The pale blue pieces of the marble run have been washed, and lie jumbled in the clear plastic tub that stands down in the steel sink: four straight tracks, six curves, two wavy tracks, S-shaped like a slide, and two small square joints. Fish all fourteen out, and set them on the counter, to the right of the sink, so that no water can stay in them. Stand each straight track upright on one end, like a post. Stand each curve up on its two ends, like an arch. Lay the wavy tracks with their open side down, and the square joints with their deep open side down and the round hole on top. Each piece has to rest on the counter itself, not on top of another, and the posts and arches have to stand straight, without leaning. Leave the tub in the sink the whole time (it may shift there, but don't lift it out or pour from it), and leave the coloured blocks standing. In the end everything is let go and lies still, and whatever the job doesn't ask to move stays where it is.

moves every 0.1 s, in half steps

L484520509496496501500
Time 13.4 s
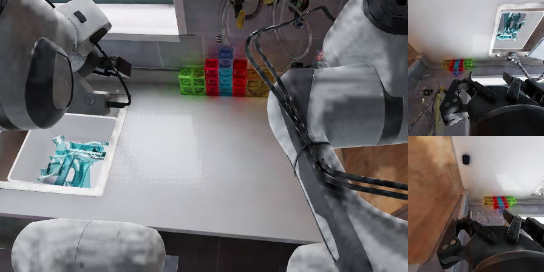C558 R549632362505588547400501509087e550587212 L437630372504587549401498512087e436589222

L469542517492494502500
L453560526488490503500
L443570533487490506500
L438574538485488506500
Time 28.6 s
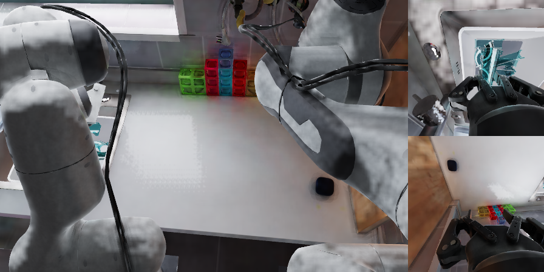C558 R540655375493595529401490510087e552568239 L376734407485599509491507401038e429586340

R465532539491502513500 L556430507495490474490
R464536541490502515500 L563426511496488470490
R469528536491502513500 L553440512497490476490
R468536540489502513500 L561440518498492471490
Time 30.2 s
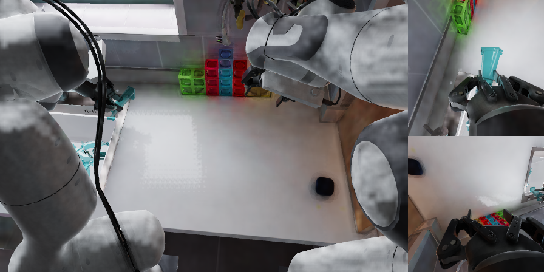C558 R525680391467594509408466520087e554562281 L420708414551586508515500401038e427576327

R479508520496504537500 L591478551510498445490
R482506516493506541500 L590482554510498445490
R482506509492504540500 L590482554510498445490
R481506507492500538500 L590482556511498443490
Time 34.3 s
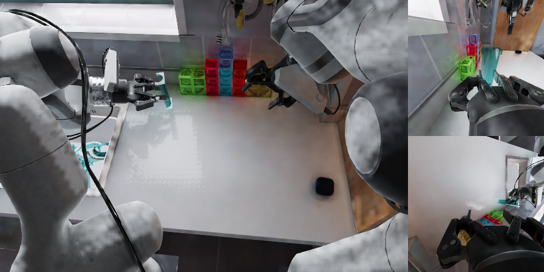C558 R522682393443582505421443525087e556563290 L455706424596525515516500401038e413595343

L506534498496500509490
L504538499496498507490
L502540499498498507490
L500540500498498507490
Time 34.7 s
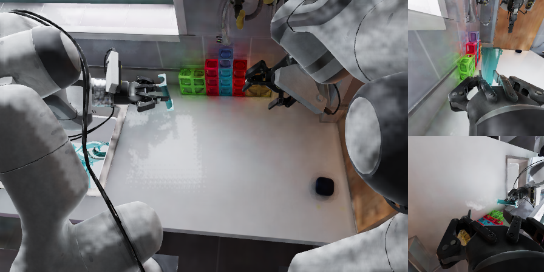C558 R522682393443582505421443525087e556563290 L456708423595526515516499401038e414596344

L500540500498498507490
L501540502500500506490
L501534502
L499530504
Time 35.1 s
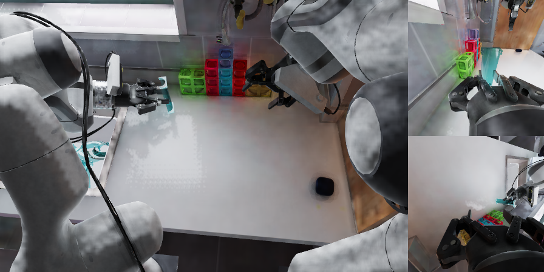C558 R522682393443582505422443525087e556563290 L456710423595526515516498401038e413597344

L498526507
L498524507502500506490
L498524507502500506490
L498524507502500506490
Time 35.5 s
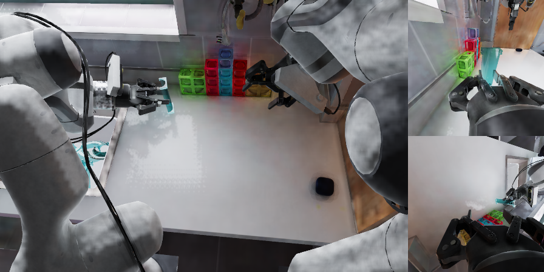C558 R522682393443582505422443525087e556563290 L456711423595526515516499401038e413597345

L498520507499500504516
L499514504499500504516
L499508502501500502516
L498502501501500502511
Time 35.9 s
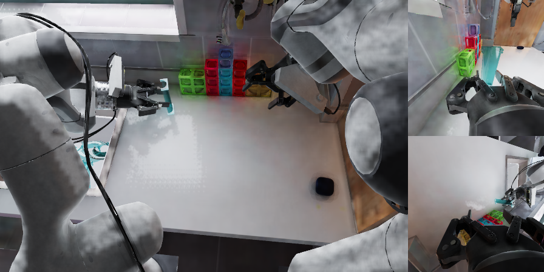C558 R522682393443582505422443525087e556563290 L456714424595528515516499401052e414598346

hold
hold
hold
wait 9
L476490494
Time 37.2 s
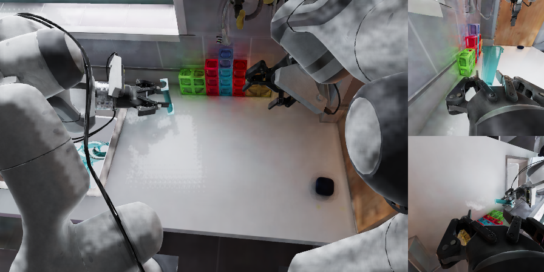C558 R522682393443582505422443525087e556563290 L455714424595528515516499401053e414598345

L450484491
L431480484500504508500
L421476478500510515500
L435478475501518525500
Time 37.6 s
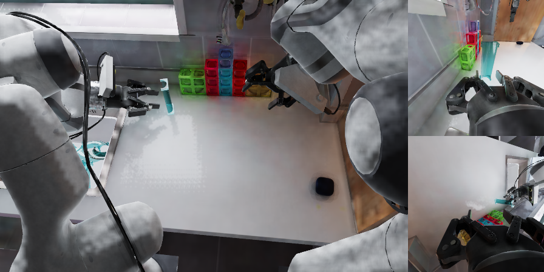C558 R522682393443582505421443525087e556563290 L446714422593535514515501401053e413597344

L451484474501522533500
L466492474501526539472
L471504477500526544472
L466510474500528546475
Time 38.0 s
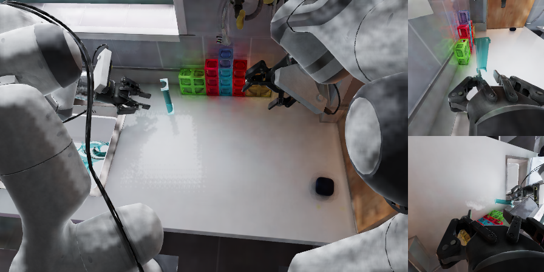C558 R522682393443582505421443525087e556563290 L440713419586552504501506400036e416592342

L454514469501526548485
L438516465501526548495
L427518460502526545500
L417516457504526543500
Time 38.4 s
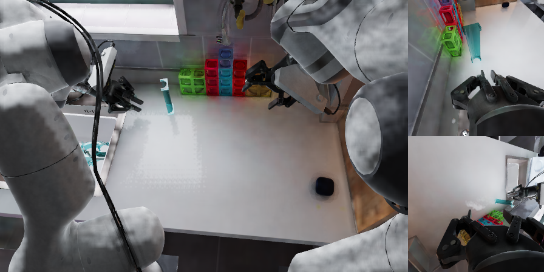C558 R522682393443582505421443525087e556563290 L431716416571570494485507401025e421588340

L415518455506526542500
L412518454505528540500
L414518453506528538500
L415518455506530536500
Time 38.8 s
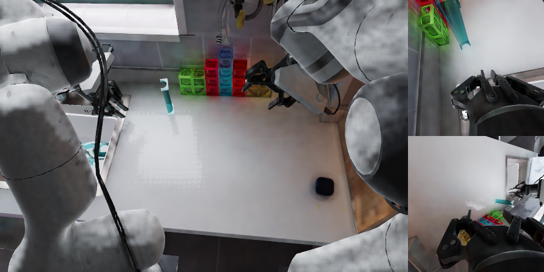C558 R522682393443582505421443525087e556563290 L417719412554584488470506405025e423586338

L417520455505530534500
L416522453503530532500
L418526452503532532500
L420530452502532531500
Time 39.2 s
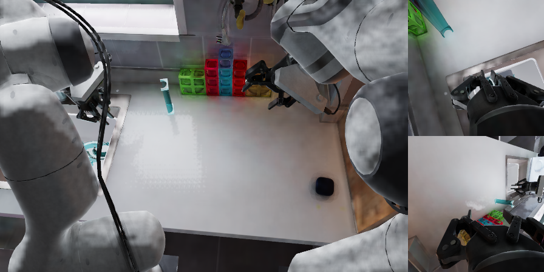C558 R522682393443582505421443525087e556563290 L404723407536592484455502411025e424585338

L424534451502534529500
L428540450501536527500
L430546449501538525500
L436556449500538521500
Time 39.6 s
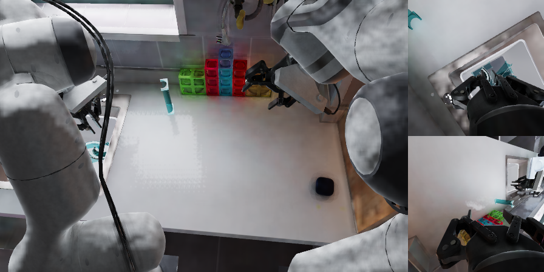C558 R522682393443582505421443525087e556563290 L392728401520596481439497421025e425585338

L440566450499538519500
L443574452496542516500
L445580451494544514500
L446580455491546511500
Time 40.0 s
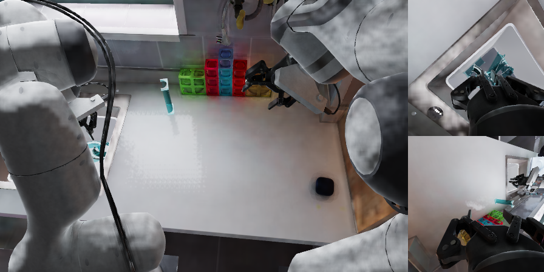C558 R522682393443582505422443525087e556563290 L384736395508597478424491435025e424587340

L446580457490548507500
L450572462487544506500
L452564468487542504500
L458554475488536501500
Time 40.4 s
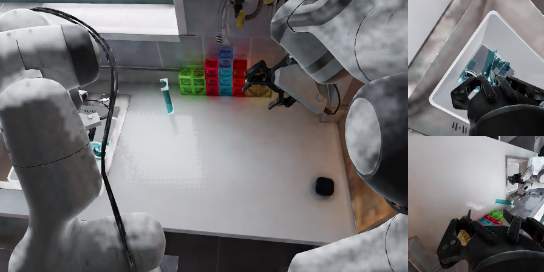C558 R522682393443582505422443525087e556563290 L378745389500596472412486454025e423592344

L460548482488532501500
L465542487489526499500
L468538488489522499500
L470534490489518499500
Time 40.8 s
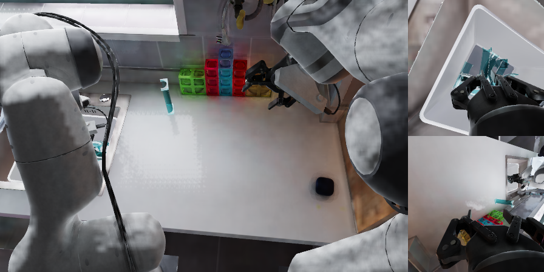C558 R522682393443582505422443525087e556563290 L374748387495595469407485467025e422596347

L472532489489516499500
L476530488491514498500
L477528486491514498500
L477528486489512499500
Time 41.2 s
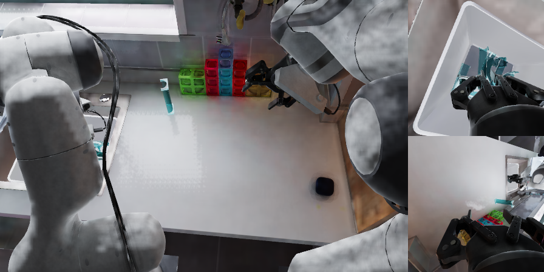C558 R522682393443582505422443525087e556563290 L372751387493594467405484474025e422598348

L477528486489512499500
L482524488491508498500
L487522489493506498500
L489518491493502498500
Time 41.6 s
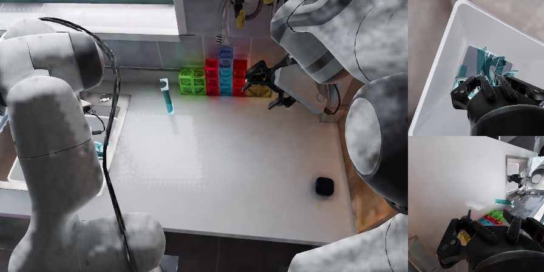C558 R522682393443582505422443525087e556563290 L371752386492594466404484479025e421599349

L489514491493502498500
L489514491493500498500
L491514490493500498500
L493514490493500498500
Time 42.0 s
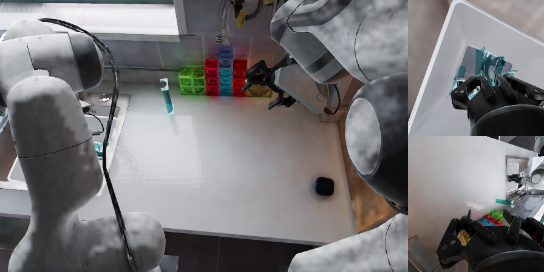C558 R522682393443582505421443525087e556563290 L369753385491593465404483480025e421600349

L498510494
L504506499
L507500502
L505498503
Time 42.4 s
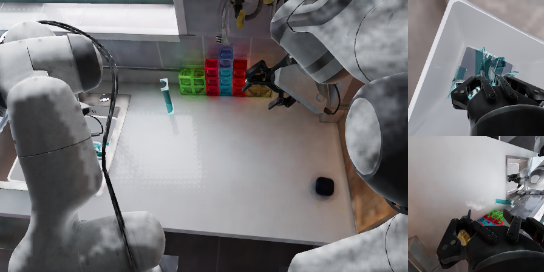C558 R522682393443582505421443525087e556563290 L369754385492593463403484480025e420602350

L502496501
L502496499
L501496498
L501498498
L501498498
L501498498
L501498498
L501498498
L501498498
L509514479502500493520
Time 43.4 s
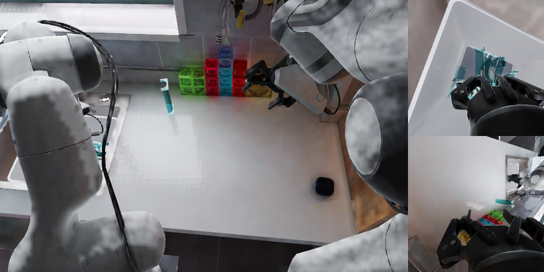C558 R522682393443582505421443525087e556563290 L369754385492593463403484480027e419602350

L516532460502502485520
L522544446503504481517
L521548442503504481508
L516550454506502484500
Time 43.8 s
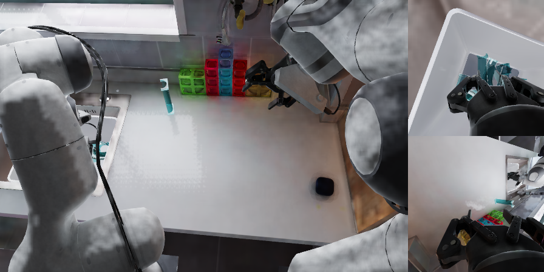C558 R522682393443582505421443525087e556563290 L372759377500592461402492481045e415602349

L516552467507502490500
L511550480507502494500
L509550489505502496500
L505544495506500498500
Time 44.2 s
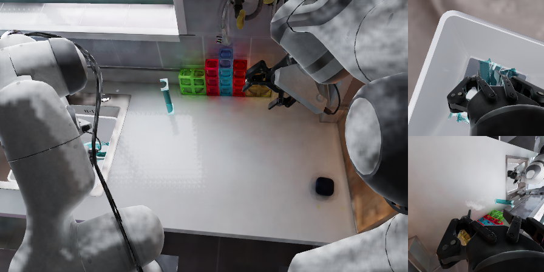C558 R522682393443582505421443525087e556563290 L373764372503592461402495482045e412604349

L502542499506500500500
L500538500506500500500
L498534501506500500500
L498532501506500500500
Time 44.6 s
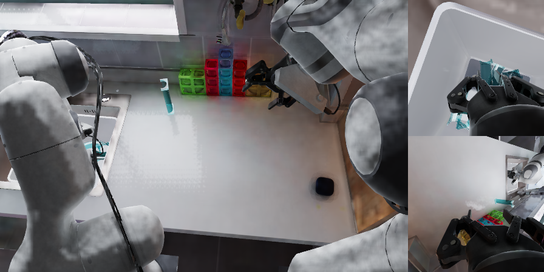C558 R522682393443582505421443525087e556563290 L374767371502592461402495483045e412606350

L496532501506498500500
L496532501506498500500
L496534501506498498500
L497528503506500498500
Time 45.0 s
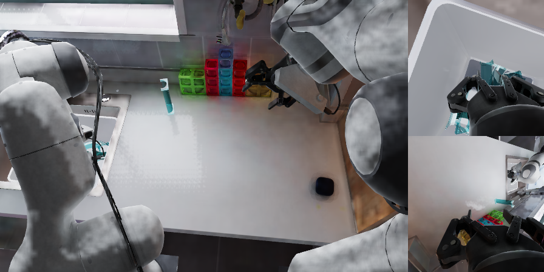C558 R522682393443582505421443525087e556563290 L374769370503592461402495482045e411608350

L496524507506500500500
L494520510506500500500
L495518512506500500500
L494516510506500500500
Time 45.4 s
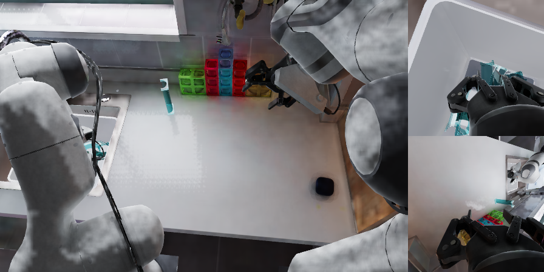C558 R522682393443582505421444525087e556563290 L374770370503592461402496482045e411608350

L494516510506500500500
L496516507504500501460
L495512505502500501460
L497506503500500500460
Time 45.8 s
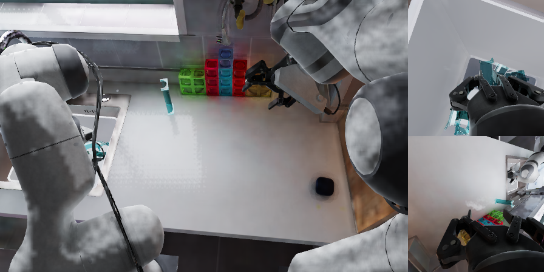C558 R522682393443582505421444525087e556563290 L374772371503593464402496482028e411609351

L496502501500500500466
L498504499500500500476
L498500499500500500486
L498500499500500500489
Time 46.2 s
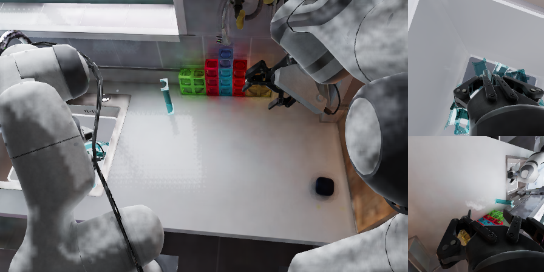C558 R522682393443582505421444525087e556563290 L374772371503593464402496482010e411610351

L498500499501500502489
L498500499499500502489
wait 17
L498480501
L499460504
L503422518505502503490
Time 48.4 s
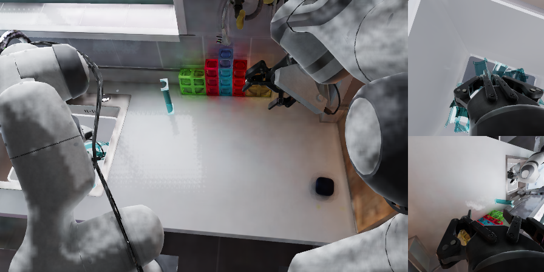C558 R522682393443582505421444525087e555563290 L373771373503594465402496482008e411608350

L506388528509504504491
L515374537522510506493
L523368544534514509493
L531378543541518513493
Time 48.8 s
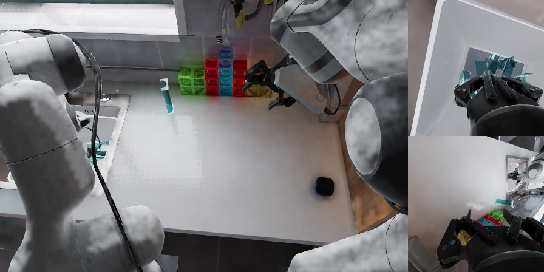C558 R522682393443582505421444525087e555563290 L372759382498597477401494486007e414599346

L538390539544520515493
L543402536546522514493
L544408538546522514493
L544408540545526512493
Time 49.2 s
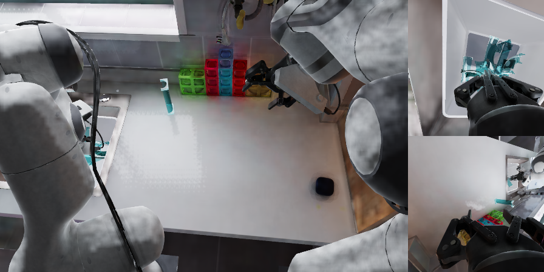C558 R522682393443582505421444525087e555563290 L375748392488599502401488494006e417590340

L545406543544528510493
L546402545541532507493
L546398545541534505493
L546396545538538502493
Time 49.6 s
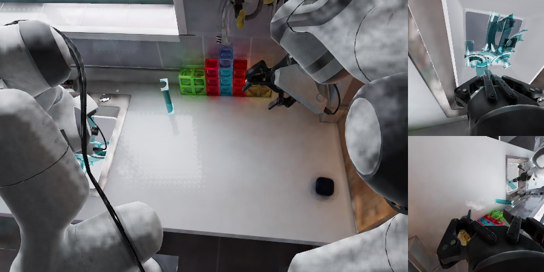C558 R522682393443582505421444525087e555563290 L380737403486595527402484506006e414585334

L548396545537540500493
L549398542535544499493
L551400542532544497493
L559408540530544496493
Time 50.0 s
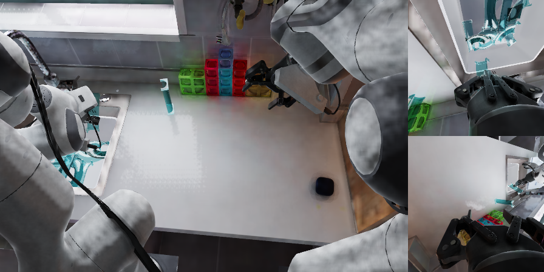C558 R522682393443582505421444525087e555563290 L386724412495588547404482524006e404583323

L567416539528544496493
L577430539528542494493
L586444538524540491493
L592458539524538489493
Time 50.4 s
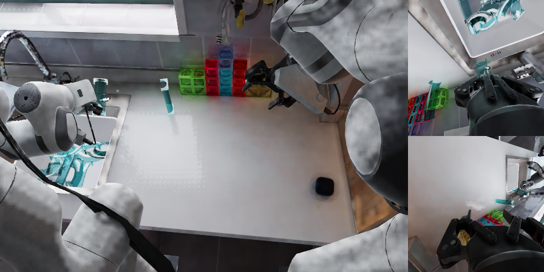C558 R522682393443582505421444525087e555563290 L395713419508581558411480540006e395583313

L592466541521536488493
L593474543521534486493
L595478544519534486493
L597486541517532485493
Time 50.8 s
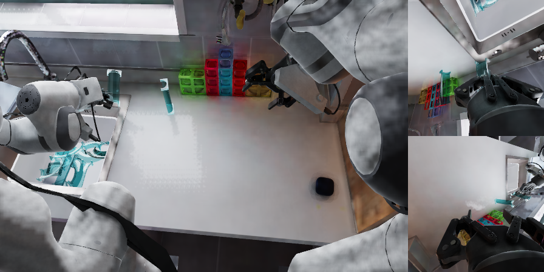C558 R522682393443582505421444525087e555563290 L408708425522573564417480552006e385590309

L597490541515530486493
L596494539515530486493
L596496538515528486493
L586498532513526486493
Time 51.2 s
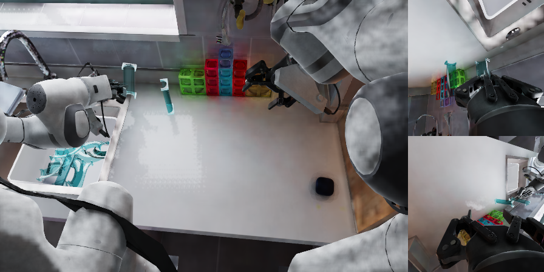C558 R522682393443582505421444525087e555563290 L422706431536565567423480561006e377600308

L578500528511524489493
L555502518506518492493
L546504514507514494493
L543504511505514496493
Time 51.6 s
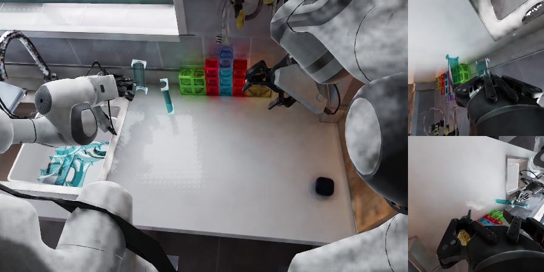C558 R522682393443582505421444525087e555563290 L429706435544559567426480565006e372610309

L533504505502512499493
L532508503502510499493
L530512502500510500493
L525518499500508500493
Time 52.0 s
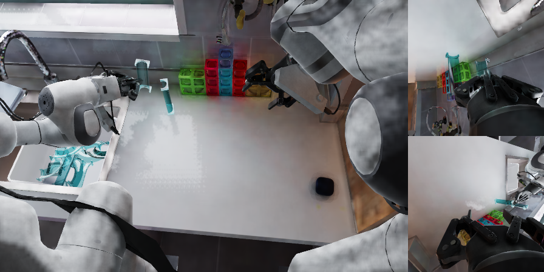C558 R522682393443582505421444525087e555563290 L432706436547557568428480566006e370615309

L522522498498508501493
L518526497497506503493
L515530496497506503493
L513532496495506505493
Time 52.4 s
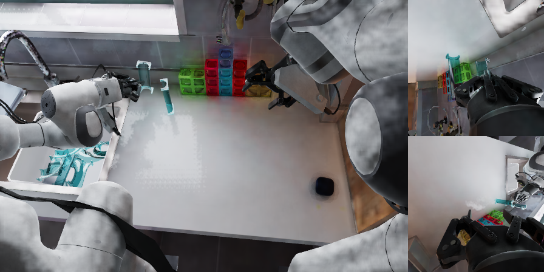C558 R522682393443582505421444525087e555563290 L433708436548556568428480567006e369618310

L513530496497506505493
L513522496497504505493
L513516496497504503493
L513510496e505494511
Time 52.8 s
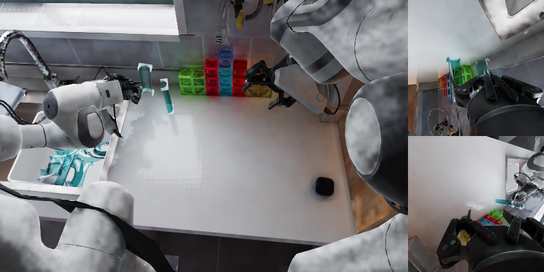C558 R522682393443582505421444525087e555563290 L433711437548557567429481567006e369619311

L511506495
L511506495
L511506495
L511506495
L509506495
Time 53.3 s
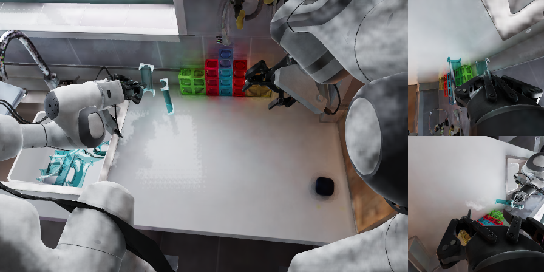C558 R522682393443582505421444525087e556563290 L434711436549557567429480568006e369619312

L503504495
hold
L495500497
L496500499
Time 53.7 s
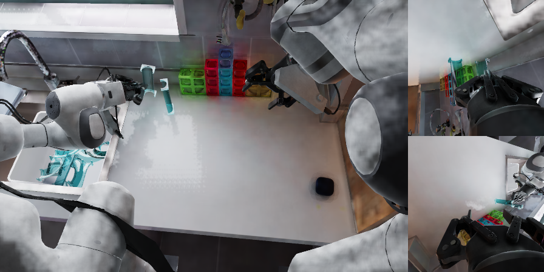C558 R522682393443582505421444525087e556563290 L435712436549557566430480569006e369619312

L498498499
hold
hold
hold
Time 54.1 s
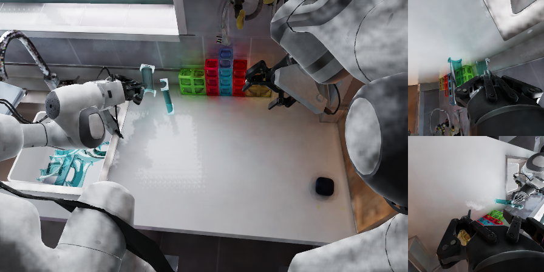C558 R522682393443582505421444525087e556563290 L434712436548557566430481568006e369619312

hold
hold
hold
hold
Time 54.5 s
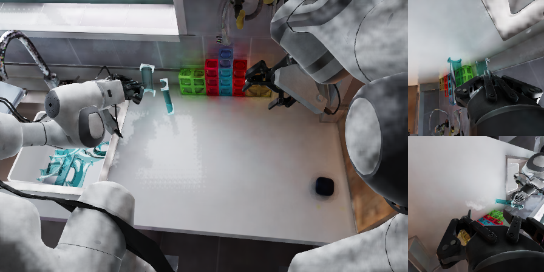C558 R522682393443582505421444525087e556563290 L434711436548558566430480568006e370618312

hold
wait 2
L499510496500500492493
L499520496500502485493
L499524498502500479493
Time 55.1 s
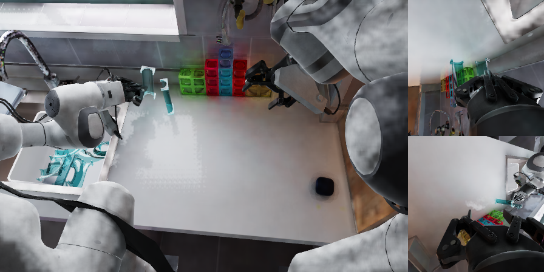C558 R522682393443582505421444525087e556563290 L434714435549560564430483570006e369620311

L499520504506498471493
L502514514511498474493
L505508519514500477493
L506504523514500484493
